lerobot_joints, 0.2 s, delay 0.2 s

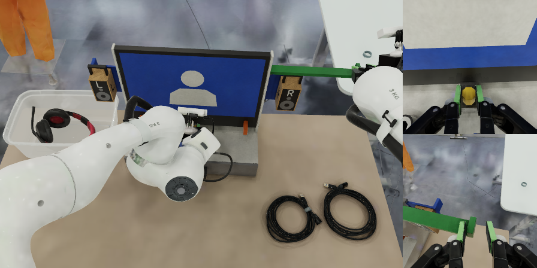R joints 30 -1 -33 -116 43 163 -49, 715 -449 339, 80 17 -58, 21 -98 0, 30. L joints -29 25 -7 -102 97 149 -111, 673 -8 122, 86 -2 -50, -3 -100 -1, 20. Camera 24 -54 1009, 58 2 -82, 3 -100 0
{"right_j1.pos": 29.9, "right_j2.pos": -1.4, "right_j3.pos": -32.9, "right_j4.pos": -115.9, "right_j5.pos": 43.0, "right_j6.pos": 163.1, "right_j7.pos": -49.4, "right_grip.pos": 36, "left_j1.pos": -29.5, "left_j2.pos": 25.5, "left_j3.pos": -7.1, "left_j4.pos": -102.1, "left_j5.pos": 96.7, "left_j6.pos": 148.9, "left_j7.pos": -110.7, "left_grip.pos": 24}

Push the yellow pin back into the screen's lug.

{"right_j1.pos": 29.9, "right_j2.pos": -1.4, "right_j3.pos": -32.9, "right_j4.pos": -115.9, "right_j5.pos": 43.0, "right_j6.pos": 163.1, "right_j7.pos": -49.4, "right_grip.pos": 35, "left_j1.pos": -29.8, "left_j2.pos": 25.7, "left_j3.pos": -6.8, "left_j4.pos": -102.1, "left_j5.pos": 97.3, "left_j6.pos": 148.8, "left_j7.pos": -111.5, "left_grip.pos": 5}
